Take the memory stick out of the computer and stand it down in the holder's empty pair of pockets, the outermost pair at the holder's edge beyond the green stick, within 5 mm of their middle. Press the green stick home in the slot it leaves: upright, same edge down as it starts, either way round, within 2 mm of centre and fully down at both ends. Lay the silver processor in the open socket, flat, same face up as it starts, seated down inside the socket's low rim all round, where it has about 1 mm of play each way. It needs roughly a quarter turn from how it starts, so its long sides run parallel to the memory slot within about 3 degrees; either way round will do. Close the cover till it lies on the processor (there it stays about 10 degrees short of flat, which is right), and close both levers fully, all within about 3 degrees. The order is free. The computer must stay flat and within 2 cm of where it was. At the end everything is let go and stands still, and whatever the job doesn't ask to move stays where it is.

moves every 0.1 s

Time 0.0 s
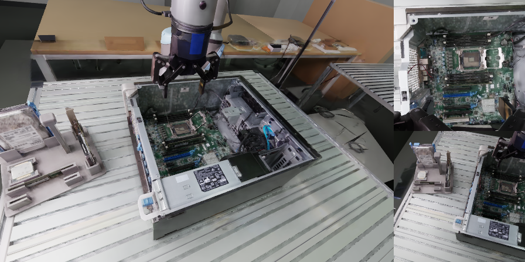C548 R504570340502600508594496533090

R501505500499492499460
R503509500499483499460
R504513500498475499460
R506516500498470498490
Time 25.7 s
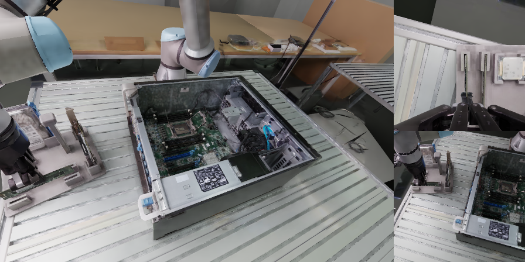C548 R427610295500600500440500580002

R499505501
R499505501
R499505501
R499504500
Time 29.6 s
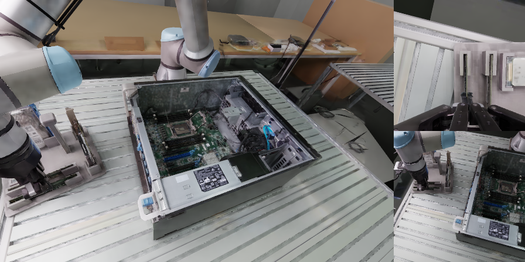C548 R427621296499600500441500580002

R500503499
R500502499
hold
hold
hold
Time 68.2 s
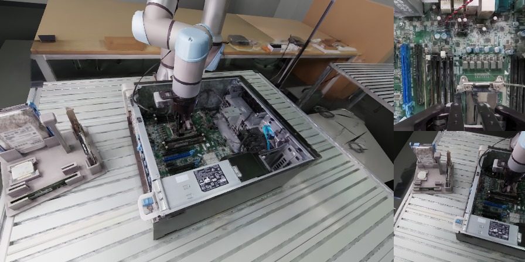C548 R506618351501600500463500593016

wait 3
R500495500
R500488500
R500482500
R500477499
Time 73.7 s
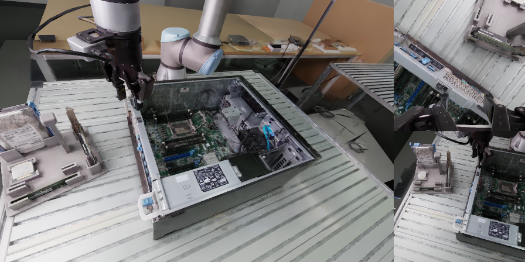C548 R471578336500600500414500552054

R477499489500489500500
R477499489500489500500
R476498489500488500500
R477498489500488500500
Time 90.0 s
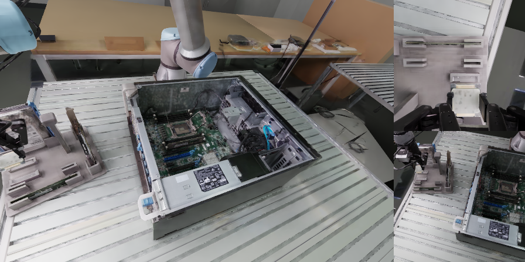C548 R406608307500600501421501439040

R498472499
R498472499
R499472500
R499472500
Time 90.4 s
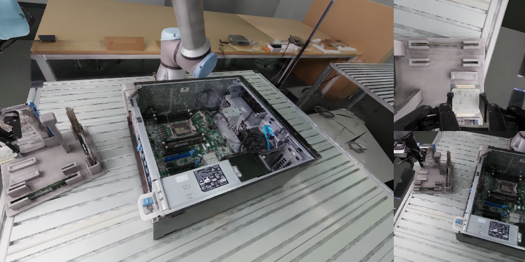C548 R406602307500600501421501439040

R499472500
R499472500
R499472500
R499471500
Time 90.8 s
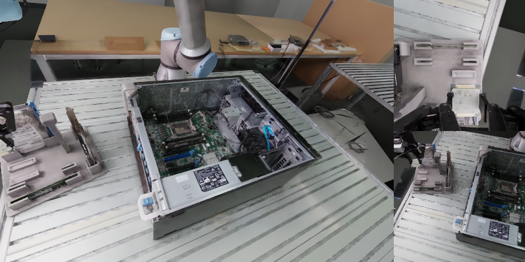C548 R406596307500600501421501439040

R499472501
R501472502499501500490
R502473502499502500490
R504473503499503500490
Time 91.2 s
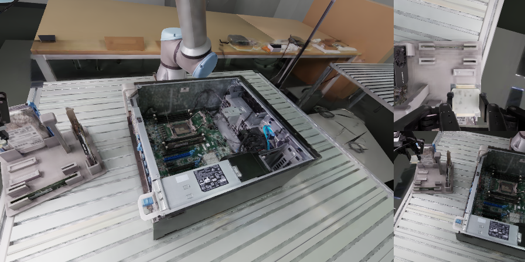C548 R406590307501600501420501439040

R505474503499504500490
R507475505499505500490
R509476506499506500490
R511477506499507500490
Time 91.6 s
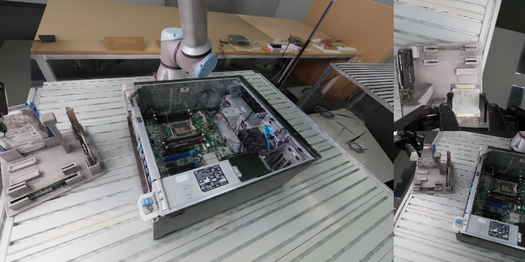C548 R408585308501600501418501443040

R514480507500508501490
R517483509500509500490
R519485510500510500490
R519487510500510500490
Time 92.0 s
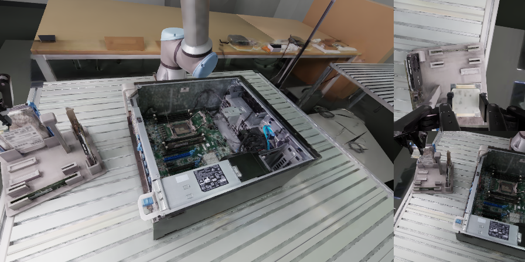C548 R412581310501600501414501449040

R520490511500510500490
R521492511500510501490
R521494511500511501490
R522495512500511501490
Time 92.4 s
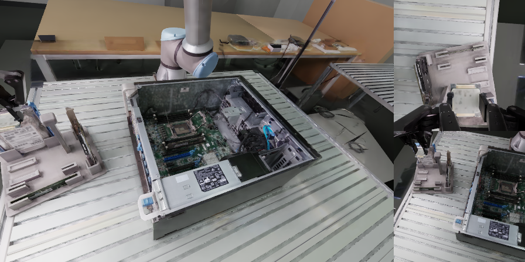C548 R417579313501600501410501456040

R521496512499511501490
R521496511499511500490
R521497511499511500490
R522497511499511500490
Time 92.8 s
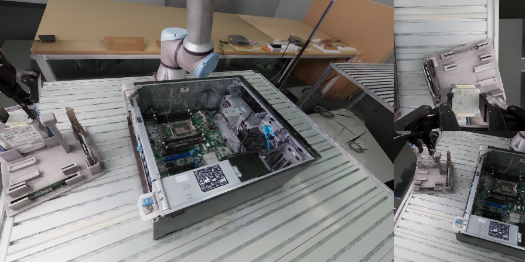C548 R422579315501600501406501465040

R522497511500511500490
R522498511500512500490
R522498511500512500490
R521498512500511501490
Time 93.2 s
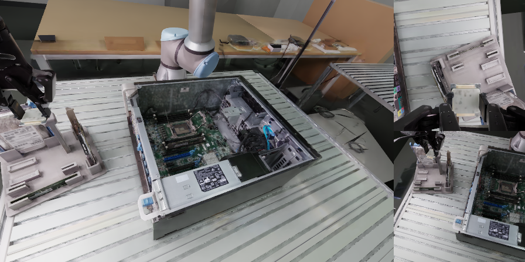C548 R427578318501600501403501474040

R521498512500511501490
R521498512499511501490
R522498512499511501490
R522498511499511500490
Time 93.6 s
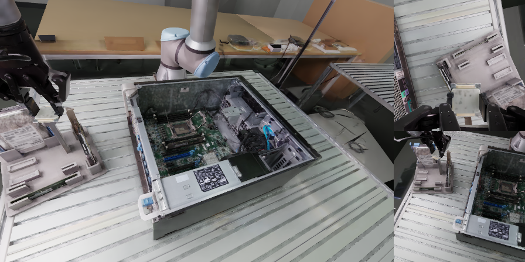C548 R432578321501600501401501483040

R522498511499512500490
R522498511500511500490
R522498511500511500490
R522498511500511500490
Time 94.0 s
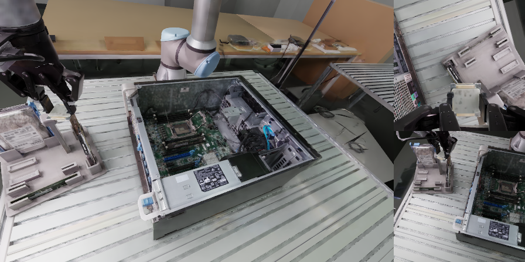C548 R438578323501600500400501492040

R522498512500511500490
R522499512500512500490
R522499512500512500490
R522499512500512501490
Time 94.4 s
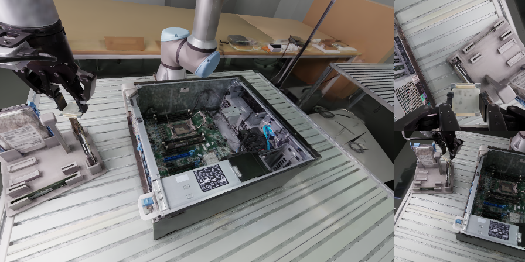C548 R443578326501600501400501502040

R522499512499511501490
R521498511499511501490
R521498511499511501490
R521498511500511500490
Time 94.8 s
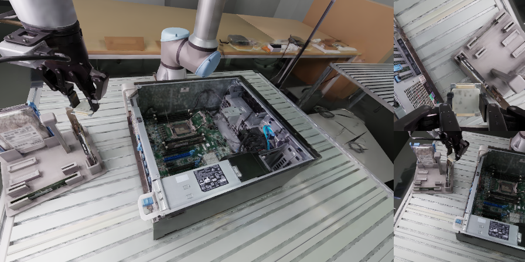C548 R448578329500600500401500511040

R522499511500511500490
R522499512500511500490
R522499512500511500490
R522499512500511500490
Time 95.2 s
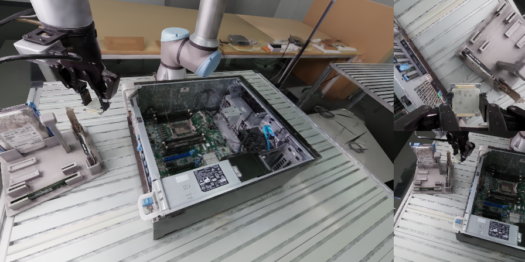C548 R454578331501600500402500521040

R522499512499512500490
R522499512499512500490
R522499512499512500490
R522498511500511500490
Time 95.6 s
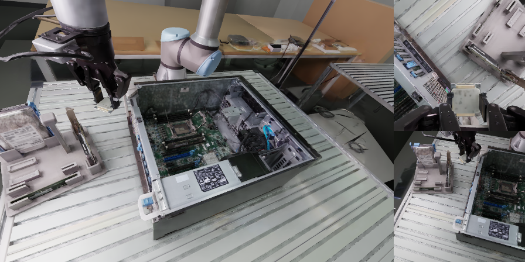C548 R459578334501600500405501530040

R522498511500511500490
R522498511500511500490
R522499512500511500490
R522499512500511501490
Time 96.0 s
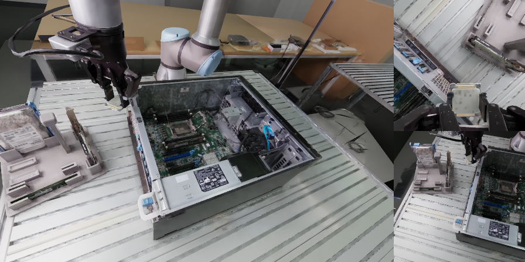C548 R464578336501600500408501539040

R522499512500511501490
R521499512500511501490
R521499512500511500490
R521499512499511500490
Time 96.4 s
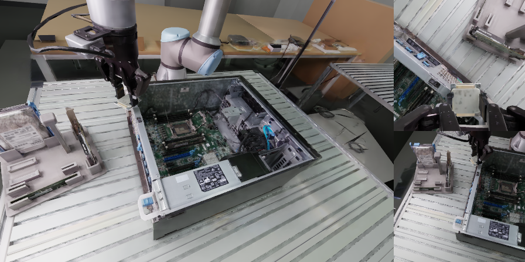C548 R470578339500600500412500547040

R522499512499512500490
R522499511499512500490
R523499511500512500490
R522499511500511500490
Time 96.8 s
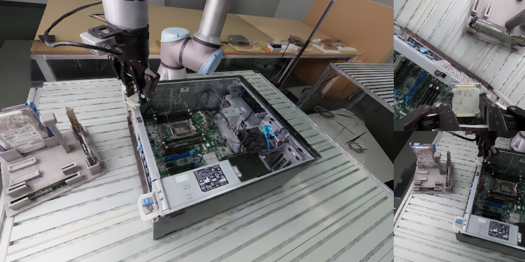C548 R475578342500600500417500556040

R522499512500511500490
R522499512500511500490
R522499512500511500490
R522499512500511500490
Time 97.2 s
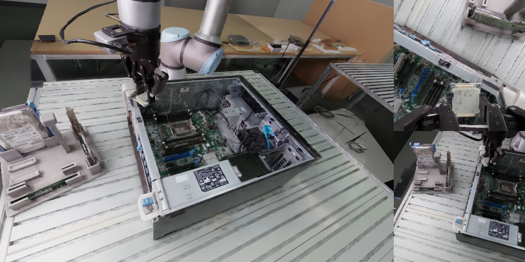C548 R480578345501600500422500563040

R522499512500511500490
R522499512499511500490
R522500512499511500490
R522500511499512500490
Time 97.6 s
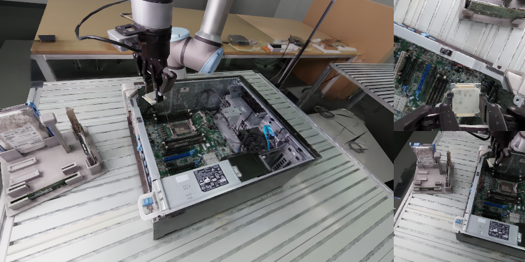C548 R485578347501600500429500570040

R522500511500512500490
R522499511500512500490
R522499512500511500490
R522499512500511500490
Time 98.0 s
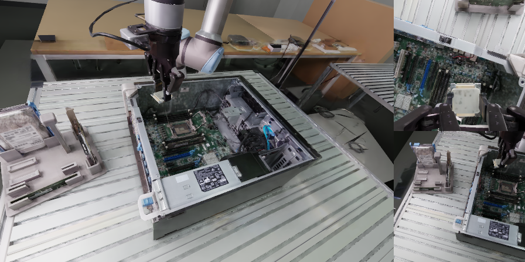C548 R491578350501600500436500577040

R522500512500511500490
R522501512500511500490
R522502512500511500490
R521503512500511500490
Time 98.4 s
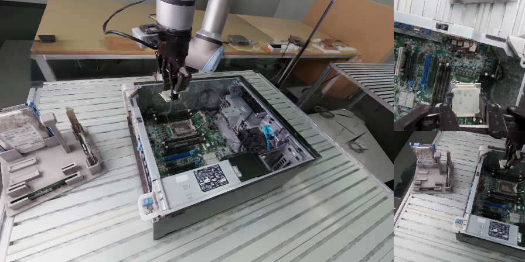C548 R496578353501600500443500582040

R521505511499511501490
R520507511499511501490
R520508510499510501490
R518511510500510500490
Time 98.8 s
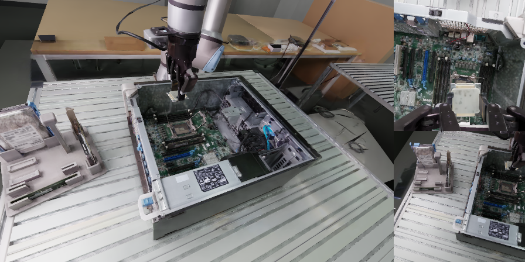C548 R501580355500600500451500587040

R517513509500509500490
R516514509500509500490
R514516507500507500490
R513518506499506500490
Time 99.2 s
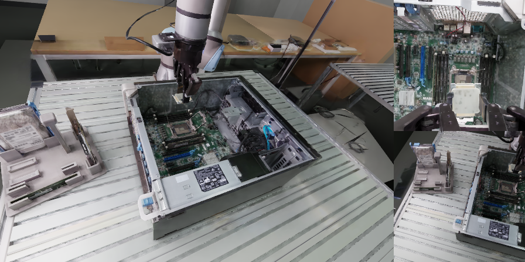C548 R505583357500600500457500590040

R511520505499506500490
R510521505499505500490
R508523504500504500490
R506523503
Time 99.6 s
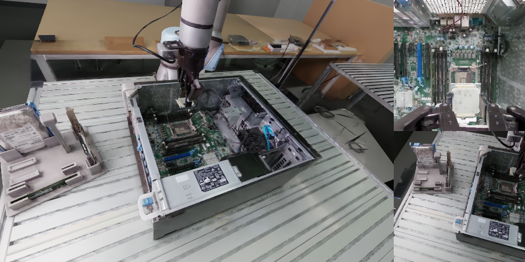C548 R508588358500600500461500592040

R504524502
R502524501
R502525501
R501524501500501500490
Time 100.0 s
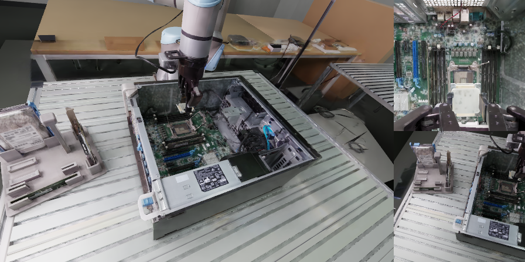C548 R508594359500600500462500592040

R501524501
R501524500
R500524500
R500525500
